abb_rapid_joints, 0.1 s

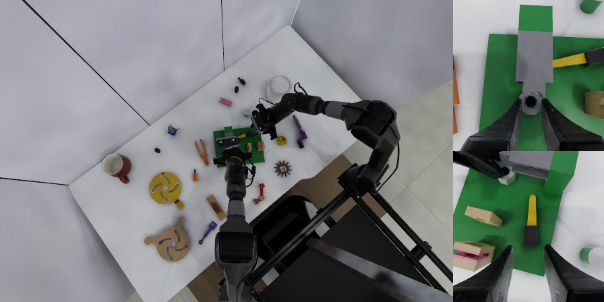R joints 14 117 -68 45 38 -95, 383 -127 63, 15 49 -86, 96 -29 0, 32. L joints -41 121 -72 20 16 -29, 379 4 44, 42 -26 -87, -49 -87 2, 21. Camera 240 140 1022, 15 -12 -98, -63 -78 0
T_ROB_R: MoveAbsJ [13.6,116.5,-67.6,44.5,38.2,-95.3], vmax, fine, tool0;
T_ROB_R: g_MoveTo 32.3;
T_ROB_L: MoveAbsJ [-41.3,121.1,-72.4,20.4,16.3,-29.1], vmax, fine, tool0;
T_ROB_L: g_MoveTo 20.6;

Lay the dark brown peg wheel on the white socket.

T_ROB_R: MoveAbsJ [12.9,113.9,-66.8,45.9,39.1,-91.6], vmax, fine, tool0;
T_ROB_L: MoveAbsJ [-41.6,119.5,-71.3,20.5,16.8,-29.3], vmax, fine, tool0;
T_ROB_L: g_MoveTo 20.2;
